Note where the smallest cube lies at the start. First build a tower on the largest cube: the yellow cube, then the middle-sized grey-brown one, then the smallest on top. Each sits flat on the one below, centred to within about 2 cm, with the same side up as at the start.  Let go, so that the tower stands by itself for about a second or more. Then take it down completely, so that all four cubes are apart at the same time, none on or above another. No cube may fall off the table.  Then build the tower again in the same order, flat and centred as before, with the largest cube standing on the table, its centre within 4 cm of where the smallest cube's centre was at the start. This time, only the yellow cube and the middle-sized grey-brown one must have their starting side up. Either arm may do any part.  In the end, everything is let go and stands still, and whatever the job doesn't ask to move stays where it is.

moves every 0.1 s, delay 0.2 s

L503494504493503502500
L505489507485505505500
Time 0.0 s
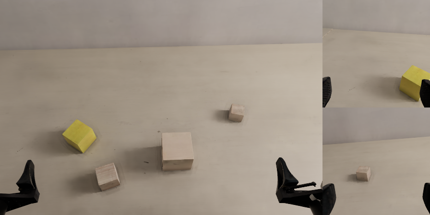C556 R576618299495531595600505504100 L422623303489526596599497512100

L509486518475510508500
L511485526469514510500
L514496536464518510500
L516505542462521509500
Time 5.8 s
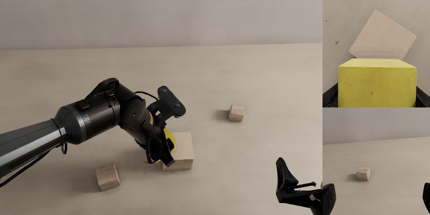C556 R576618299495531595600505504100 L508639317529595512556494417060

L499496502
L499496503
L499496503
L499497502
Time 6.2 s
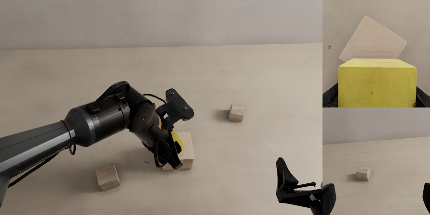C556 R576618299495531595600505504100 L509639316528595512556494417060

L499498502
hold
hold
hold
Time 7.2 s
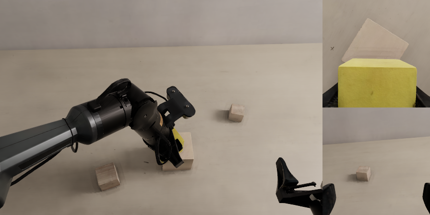C556 R576618299495531595600505504100 L511639319528595513556494418060

L516517510
L509518504
L505511501
L504505501
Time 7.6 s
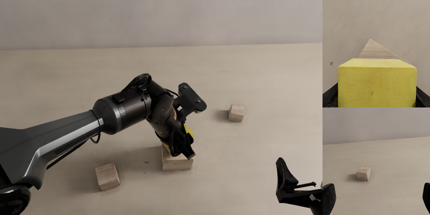C556 R576618299495531595600505504100 L516644323527596512557494418060

L502503499
L502502499
L502503499
L502503499
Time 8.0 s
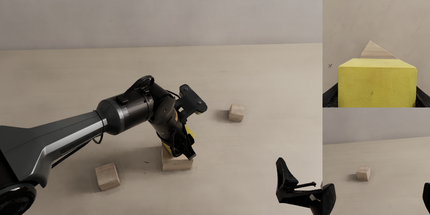C556 R576618299495531595600505504100 L516644324527596512557494418060

L501502499
L500502499
hold
hold
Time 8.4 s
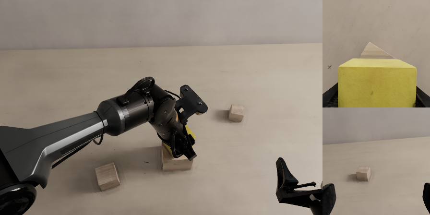C556 R576618299495531595600505504100 L517645324527595513557495418060

hold
hold
L500499500500500500537
L500498500500500500537
L497485497500500500531
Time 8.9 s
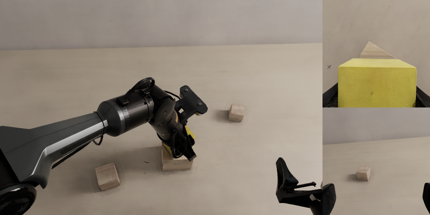C556 R576618299495531595600505504100 L517645323527595513557495418065

L494472496500500500511
L474468488501503499500
L457466483502506497500
L439484478502510497500
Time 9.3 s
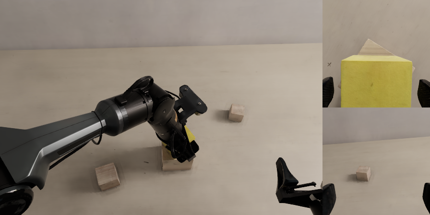C556 R576618299495531595600505504100 L515641322528595512556494417095

L430502476502510496500
L430516476502510495500
L432521477503510494500
L436525479503509494500
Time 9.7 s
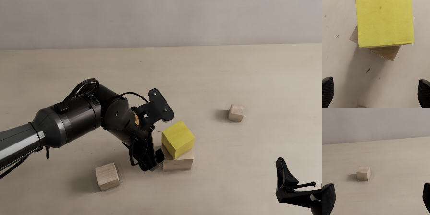C556 R576618299495531595600505504100 L493639313531594510546494411095

L439528480503508494500
L451528484503506495500
L461525487503504496500
L478514494502501497500
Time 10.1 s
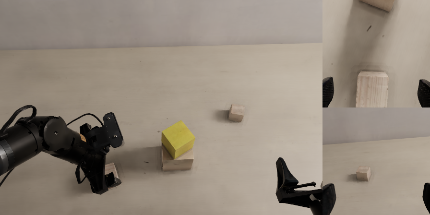C556 R576618299495531595600505504100 L471649304537593508537493407095

L491504499
L499497502
L501497501
L501497501
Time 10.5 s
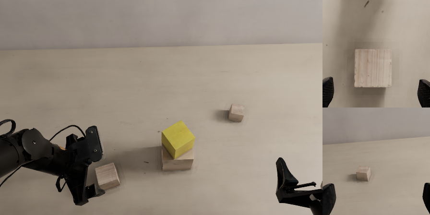C556 R576618299495531595600505504100 L466653302538592508534494406095

L501497501
L500497500
hold
hold
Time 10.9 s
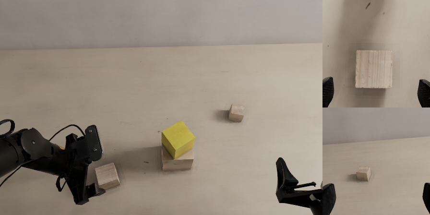C556 R576618299495531595600505504100 L466653303539591509535494407095

hold
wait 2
L504512502500501500491
L507523504500501500491
L510532506500501501494
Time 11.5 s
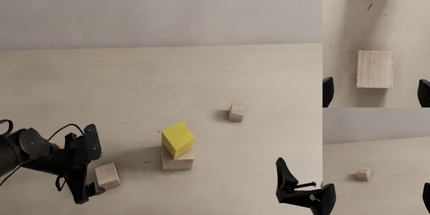C556 R576618299495531595600505504100 L466652303540591509536494407092

L511537506
L510532505
L507526503
L504515502
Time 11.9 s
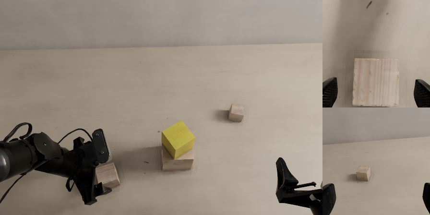C556 R576618299495531595600505504100 L469661305540591509536494407086

L502509500
L502505499
L501505498
L501504498
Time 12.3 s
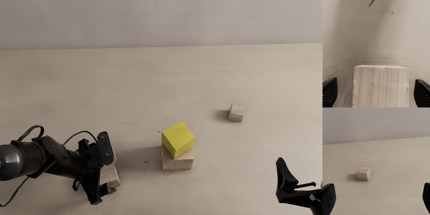C556 R576618299495531595600505504100 L470665306540591511536495407086

L501504498
L500503498
L500502499
hold
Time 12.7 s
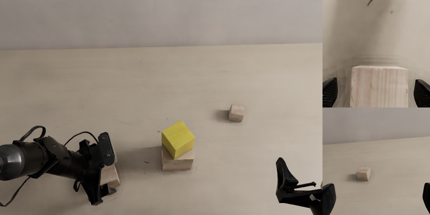C556 R576618299495531595600505504100 L471666306539591510536495407086

hold
hold
hold
R499494504496500502478 L500500500500501500460
R498488508491500503478 L500501500500501500460
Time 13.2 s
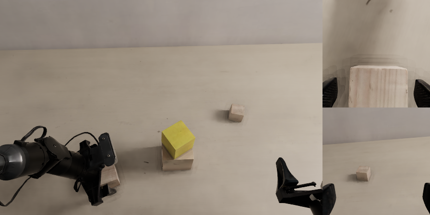C556 R576618299495531595600505504100 L470666306539591510536495407086

R497482520485501505487 L500501500500500500460
R496479529481502506500 L500501500500500499460
R493487542477504507500 L500490500500500499460
R491495550475506506500 L500479500500500500460
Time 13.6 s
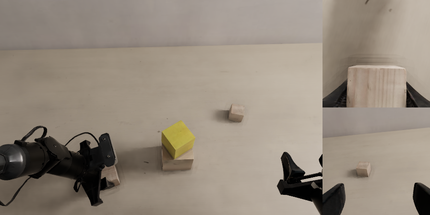C556 R576614305494546589600508502078 L471667305539591510535495406049

R488510557474507503500 L507459502500498499460
R489519560475508500500 L514443505500498499490
R488530558478508498500 L528434509500496499490
R486536555480507498500 L537433511500495500490
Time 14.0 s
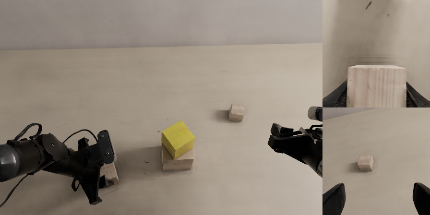C556 R572616324497570571599514491078 L472658306539591510536495407049

R486542551483507497500 L546436513500493500490
R486544549485506496500 L550439515500492500490
R486545545487505496500 L554446516500492500490
R486546542489504496500 L555453518500492500490
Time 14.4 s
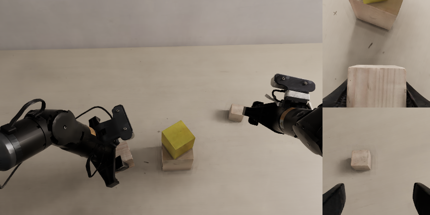C556 R568631342504585552598508481078 L487637310539591511540494409049

R488538536493502496500 L550466516500494500490
R489531531495501497500 L543475514500495500490
R493517520 L526486509500497500490
R496506512 L511492505
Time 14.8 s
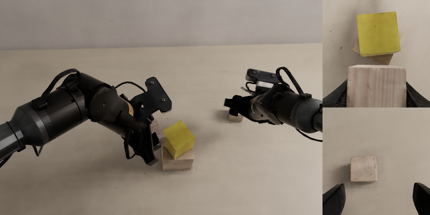C556 R563645354509590542597502477078 L504626316538592514546494411049

R498500506 L502494502
R499498504 L500494502
R499498504 L501494502
R499498503 L501493502
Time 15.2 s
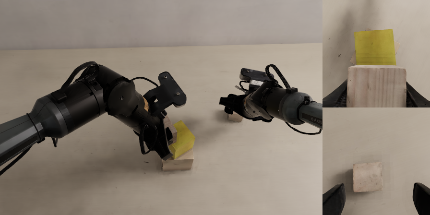C556 R563647356509591541597501476078 L507626317537592513547493412049

R499499503 L501494502
L500496501
L500498501
hold
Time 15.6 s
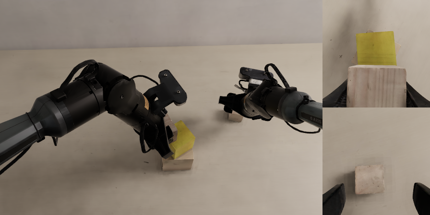C556 R562647357509590542597501477078 L507625318537592514547494412049

hold
R495510502500497500500 L510501505
R489519505500495500500 L521503510
R490528510501495500500 L528509514
R492533514501496501500 L530515514
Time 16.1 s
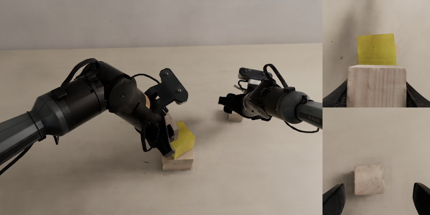C556 R562649358509591541598500478078 L510624319538591515547494412049

R496529513501497501500 L520519510
R498523512 L511519506
R499511509 L505512504
R500504506 L503507503
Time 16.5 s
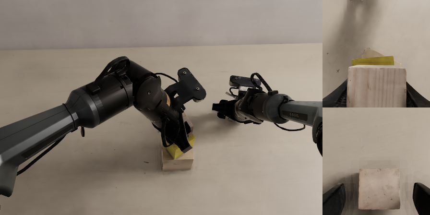C556 R559660361509591541599498483078 L517629322537592513547494412049

R500500504 L501506501
R500499503 L501505500
R501499502 L501506500
R501499502 L501505500
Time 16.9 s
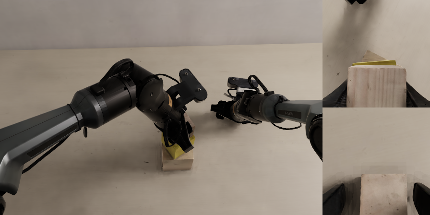C556 R559661362508590542599499483078 L517630323537592514547494412049

L500504500
L500503500
hold
hold
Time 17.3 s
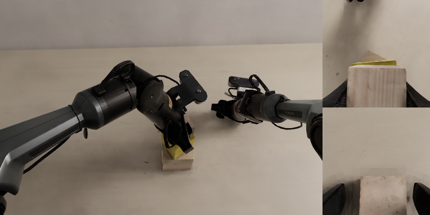C556 R559661362507590542599500483078 L517631323537592514548494412049

hold
hold
R500500500500501501460 L500499500500500500538
R500500500500501500460 L500499500500500500537
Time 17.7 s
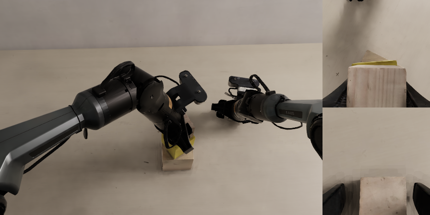C556 R560661362507590542599500483078 L517631323537592514548494412049

R499501500500500500460 L498492498500500500531
R499501499500500500460 L495484497500500500512
R499485498500499500461 L490474495500499500500
R498470497500498500461 L485464494501498500500
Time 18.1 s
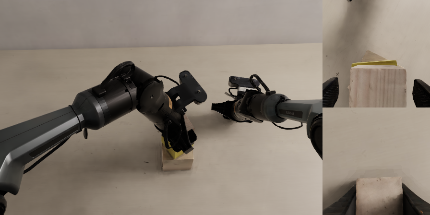C556 R560661362507590543598500483040 L517631323537592514548494412085

R489448487500492500461 L471464495501493499500
R482434478500487499490 L458470496502488499500
R472430466499481499490 L447483498501485499500
R463432458499477499490 L441495498501484499500
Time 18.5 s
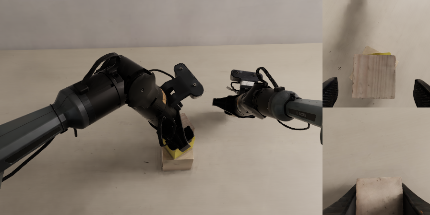C556 R558647360504590544599502488040 L512620321539591517551494414085

R457436452499475499490 L442504500501484499500
R455439449499474499490 L444507501502485499500
R453444445498474499490 L450510502503487499500
R452447443498474499490 L455512502503489499500
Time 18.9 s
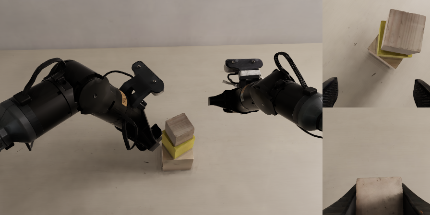C556 R545625346493590543599502514040 L493621320536591523565494424085

R450455440499475499490 L465513502502492499500
R448461438499476499490 L471513502502495499500
R454477445499480499490 L483507501502497499500
R461490452499485499490 L492501500
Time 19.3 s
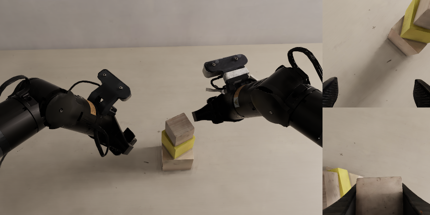C556 R527609328481590539591501541040 L481626321533590528573495431085

R477498471499493499490 L497497501
R491499486 L499496500
R500499496 L498497500
R502499499 L498497500
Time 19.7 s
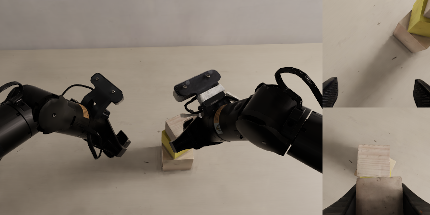C556 R517607316476591535585502553040 L479627321533590529573495431085

R502498499 L499498500
R501498499
hold
hold
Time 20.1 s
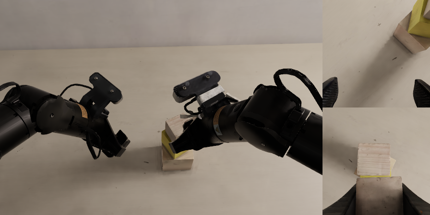C556 R517607316477591535585501552040 L479627321533589530573495432085

hold
hold
hold
hold
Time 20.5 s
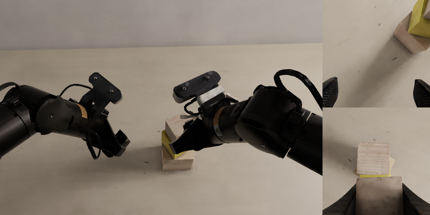C556 R517606316477591535585501553040 L479626321533589530573495432085

hold
R493502510
R485504520
R480510528
R477515531
R483519522
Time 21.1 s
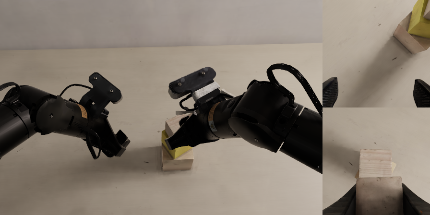C556 R514607320478591536585501552040 L479626321533589530573495432085

R489520513
R495515506
R498512503
R500510502
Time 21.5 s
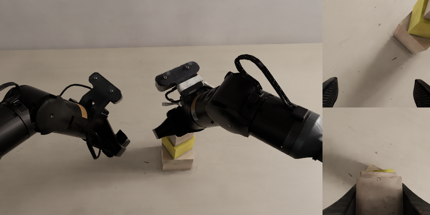C556 R509610325477590536585501553040 L479626321533589530573495432085

R500509501
R501509501
R501509501
R500507501
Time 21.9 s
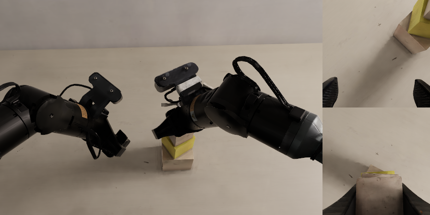C556 R509611325477590536585501553040 L479626321533589530573495432085

R500504500
hold
hold
hold
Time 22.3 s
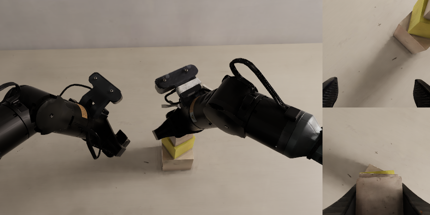C556 R510613326477591535585501552040 L479626321533589530573495432085

hold
hold
R500499500501500501539
R500498499501500501539
R502488496501500500533
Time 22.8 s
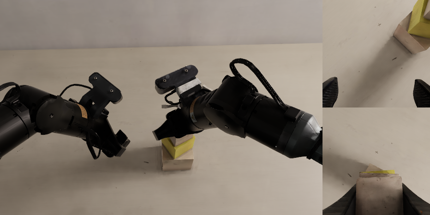C556 R510613325477591535585501553044 L479626321533589530573495432085

R505477492500500500513
R509469485507500504500
R511464481515500509500
R511470480519500511500
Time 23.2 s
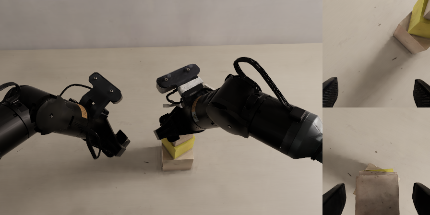C556 R511609324476590537585501553077 L479626321533589530573495432085

R511477483519501511500
R506486490513500507500
R502491496507500504500
R500494500504500502500
